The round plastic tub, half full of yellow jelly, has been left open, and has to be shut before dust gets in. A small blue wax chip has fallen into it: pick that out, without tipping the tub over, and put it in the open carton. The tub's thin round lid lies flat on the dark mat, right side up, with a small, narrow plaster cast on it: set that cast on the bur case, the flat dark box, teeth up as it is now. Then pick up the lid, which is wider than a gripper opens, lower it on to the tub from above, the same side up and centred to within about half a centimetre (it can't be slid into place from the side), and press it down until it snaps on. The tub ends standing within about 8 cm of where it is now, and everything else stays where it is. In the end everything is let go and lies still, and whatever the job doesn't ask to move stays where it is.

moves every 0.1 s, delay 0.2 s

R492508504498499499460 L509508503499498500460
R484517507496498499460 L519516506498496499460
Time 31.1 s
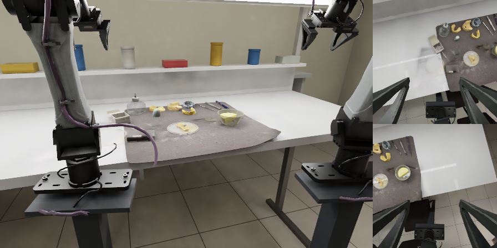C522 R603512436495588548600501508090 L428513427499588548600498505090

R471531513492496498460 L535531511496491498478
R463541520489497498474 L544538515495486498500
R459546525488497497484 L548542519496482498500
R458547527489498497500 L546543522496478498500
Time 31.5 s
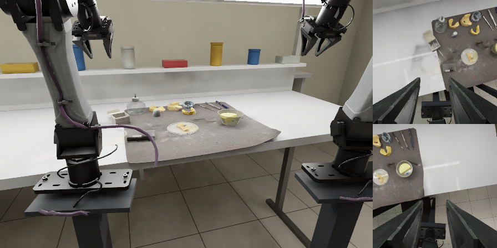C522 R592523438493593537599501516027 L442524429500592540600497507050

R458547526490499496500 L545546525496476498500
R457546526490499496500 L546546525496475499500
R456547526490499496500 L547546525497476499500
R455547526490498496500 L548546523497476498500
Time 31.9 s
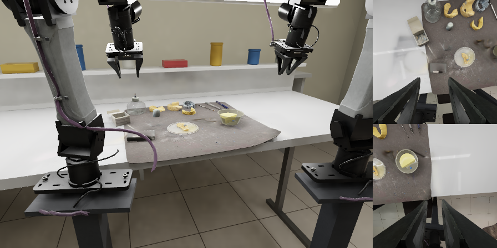C522 R578537445495597523598500522026 L458538434497595532598497519050

R454542529491498497500 L548546523497476498500
R453539529492497498500 L549545523497477498500
R454539527491497498500 L551542525497478497500
R455539523490497498500 L552540525498479497500
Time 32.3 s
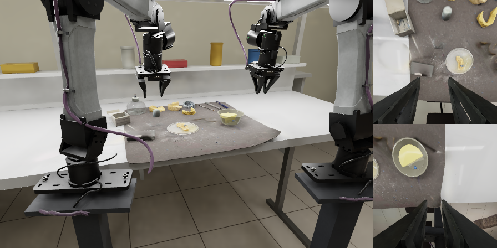C522 R562556453499600507596499528026 L477558440492597521592499538050

R461534517490497498500 L545535521498481498500
R468528511490498498500 L539530516497483498500
R479520503491499498500 L526521511497486499500
R485513499492499499500 L518514506497489499500
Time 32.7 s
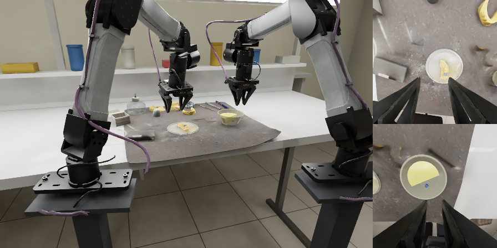C522 R550568461501600501595498532026 L492570447491598518586498551050

R492507495494500499500 L508508500497493500500
R496503493495500499500 L502504496497496501500
R498501493495500499500 L499502495497498501500
R498501494496500500500 L499502496497498501500
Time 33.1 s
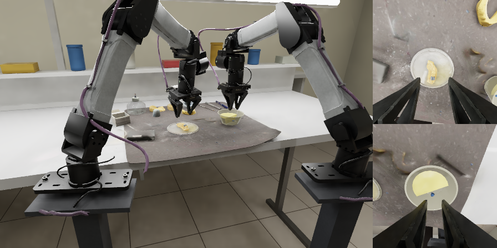C522 R547571463502600498594499533026 L496573450492598517582497557050

R498501494496500500500 L499502496497499502500
R498502494496500500500 L498502496497499502500
R498502495497500500500 L498502496497499502500
R498501496 L498502495
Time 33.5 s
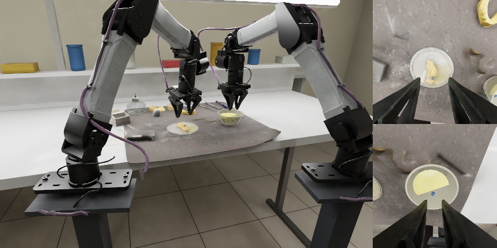C522 R546571462502600496594499533026 L497573449492598516581497558050

R499500497 L499501497
L499500498
hold
hold
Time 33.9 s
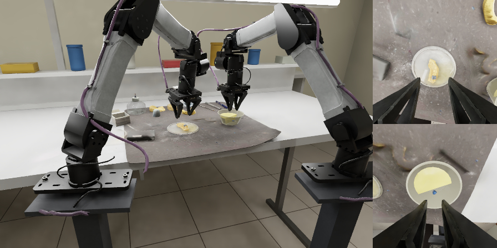C522 R546571461502600494594500533026 L496574448491599514581499559050

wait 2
L500506500
L500513500
L500522500
L500530499
L500530499
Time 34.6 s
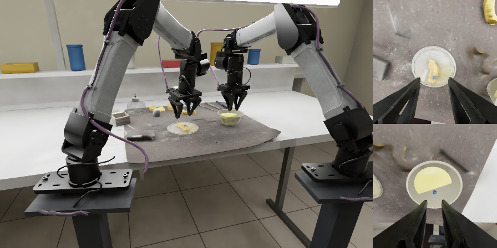C522 R546571461502600494594500533026 L496575448491599514581499559050

L501525500
L502516501
L502512501
L501509501
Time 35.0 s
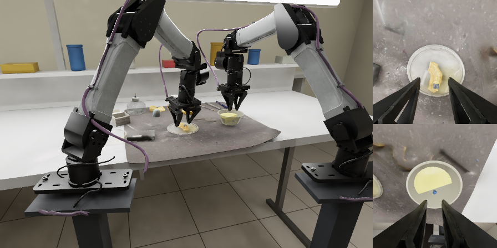C522 R546571461502600494594500533026 L496583448490599513581500559050

L500509500
L499508499
L499507498
L498507498
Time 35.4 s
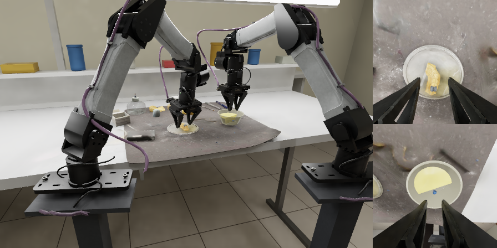C522 R546571461502600494594500533026 L496583448491599514581499559050

L498507498
L499505498
L500503500
L500503500
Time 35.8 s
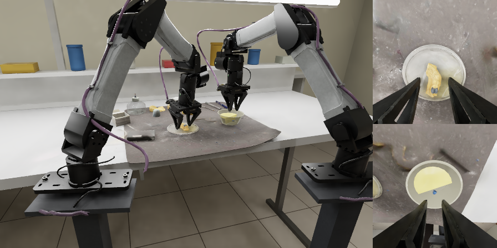C522 R546572461502600494594500533026 L496584448491599514581499559050

L500503500
L500503499
L499502499500500500462
L499502499500500500462
L500503499500501500480
L500502498499501500489
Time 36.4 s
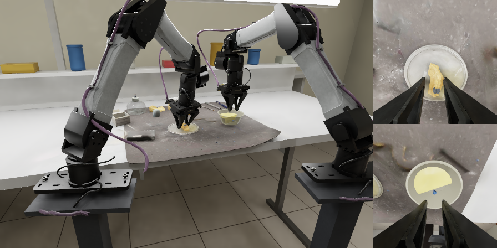C522 R546572461502600494594500533026 L496584448490598515581499559025

L500502498499500500489
L500503498499500500489
L500495498499498500490
L500488498499495500490
L497475497499490500490
L495462496499485500490
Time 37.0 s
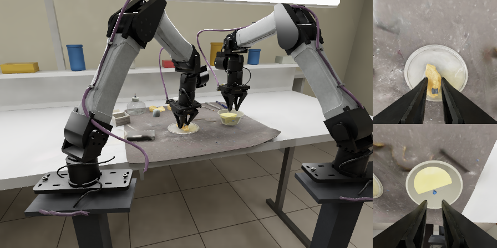C522 R546572461502600494594500533026 L496584448490598515580499560025

L478459488500478499490
L461459480501473499490
L443466468501470499490
L432470467501468499490
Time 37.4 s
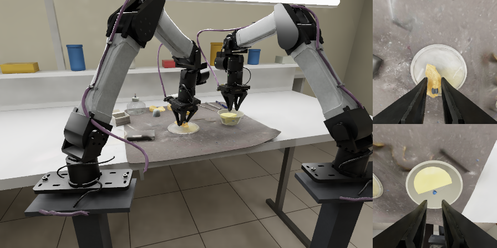C522 R546572461502600494594500533026 L492580444487599511570501572025

R500506500 L431477468502468499490
R500513499 L434483471503468499490
R500521499 L450492479504474499490
R499524500500500500500 L464500487505480498490
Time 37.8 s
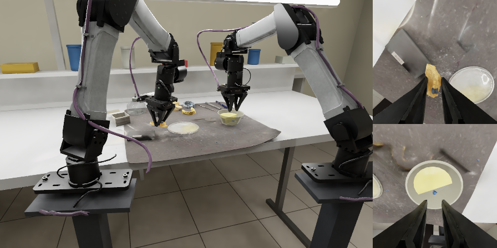C522 R546573460503600493594500533026 L469576431483598503542505590025

R498522502 L481505497506488498490
R497520503 L491507502506494498490
R497517502 L497501508506497498490
R498515501 L499500509506498498490
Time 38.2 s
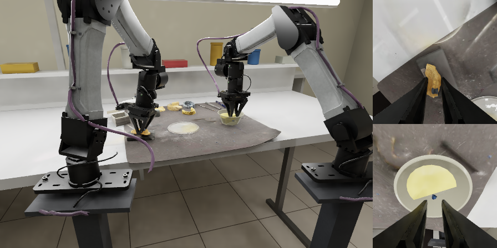C522 R547579460503600493594500533026 L460581425482598500527505596025

R498513501 L499501508505498499490
R498512500 L499502508505498499490
R499511499 L499502508504498499490
R499510499 L499502508504498499490
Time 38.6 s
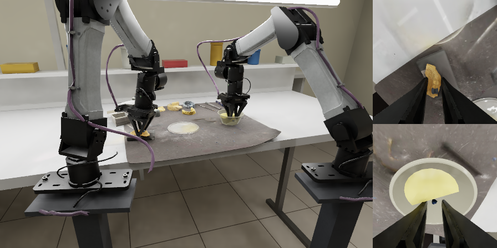C522 R546580460502600495594500533026 L460581425483598501527504596025

R499510498 L499502508504498499490
R499509498 L499502508504498499490
R499510498 L499502508504498499490
R499509498 L499501508504498499490
R500509498 L499502508503498499490
R500506499 L499502508503499499490
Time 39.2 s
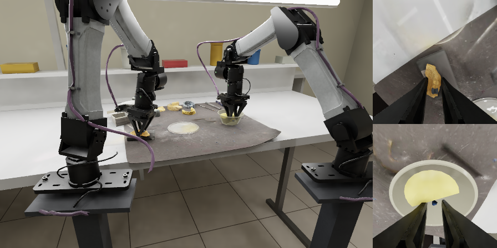C522 R546582460502600495594500533026 L460581425483598501527504596025

R500505499 L499501508504499499490
R500505499 L499501508504498499490
R500504499 L499501508504498499490
R500504499 L499502508503499499490
R500504499499500499482 L499502508503498499526
R500504499499500499482 L499502508503499499526
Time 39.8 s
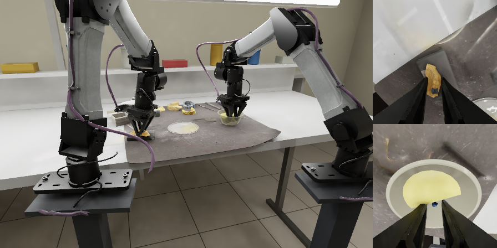C522 R546582460502600494594500533026 L460581425483598501527504596025

R500504499499500499491 L499502509504499499519
R500504498 L500502510504499499500
R500504498 L500502509504499499500
R500504498 L500502509504499499500
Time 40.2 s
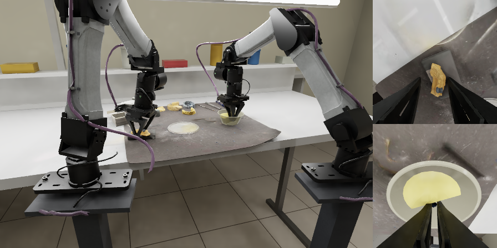C522 R546582460503600494594499533009 L459581425482598501527504596049

R500500499 L500496508504499499500
R500496498 L500490507504499499500
R500489498 L500477506504499499500
R500482498 L500463504504499499500
R500471498 L498453503504507498500
R501460499 L495445501504516498500
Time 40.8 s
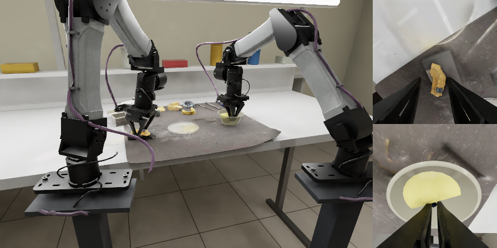C522 R546581460503600493594499533009 L460579426483598502527503596049

R486450507507497504500 L484451490502525499500
R472445513513493507500 L474459482500531500500
R451450518521489511500 L463470473499534501500
R436456522527485515500 L458479467498537502500
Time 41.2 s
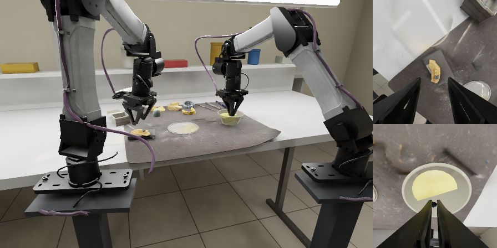C522 R542575462502600496594500535009 L457568426486599509542498591049

R425460524531484518500 L463484469498534502500
R419458529535484521500 L470486476499532501500
R415455529536484524500 L481487484500526500500
R411451529536484525500 L486489489500521500500
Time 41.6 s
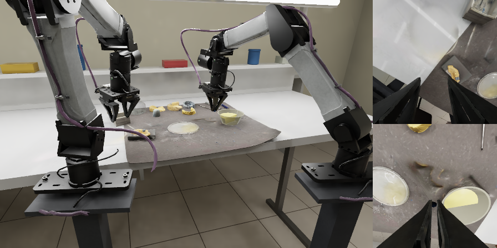C522 R518572464487598516586503552009 L443565416488599511568500574049

R409446526536485527500 L494489493501515500500
R406444523535485527500 L497490496501510500500
R406448516533486527500 L499490497502506499500
R406454511530486526500 L499490498502503499500
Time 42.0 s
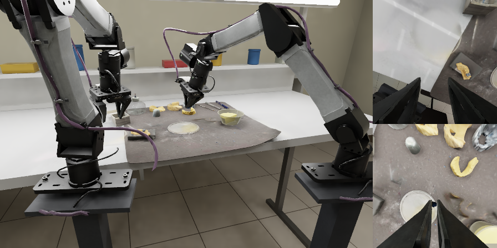C522 R494567466465587535576505565009 L441564414489599511577501564049

R406458507528487526500 L499490498502502499500
R406454505527487527500 L499489499
R407456500525487527500 L499490499
R408459497523487526500 L499493500
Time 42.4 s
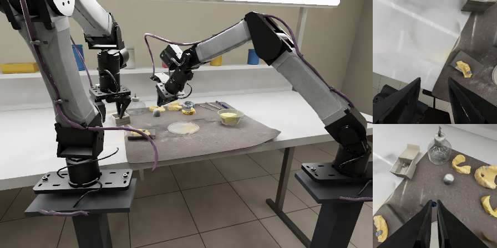C522 R462567463441569543562504578009 L441563413490599512578500562049

R425471498518490520500 L500495502
R443483500513493514500 L500496503
R467491506509496510500 L500497504
R482495511508498509500 L500498503
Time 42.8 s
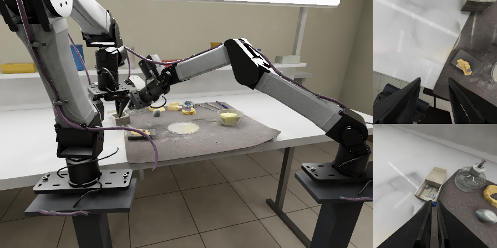C522 R439571459428554544553502585009 L441562413490599512579500562049

R492495512507500507500 L500499502
R493490513507500508500
R494491513506500507500
R496494511505500505500
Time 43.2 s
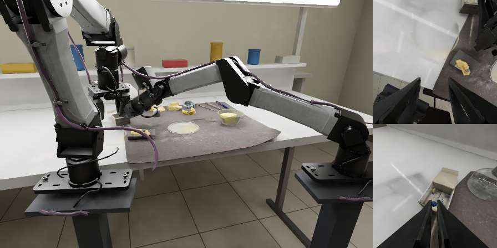C522 R436575459425550544551501586009 L441562413490599513579500562049

R498496510504500504500
R500497509503500502500
R501496509503501501500
R502497508
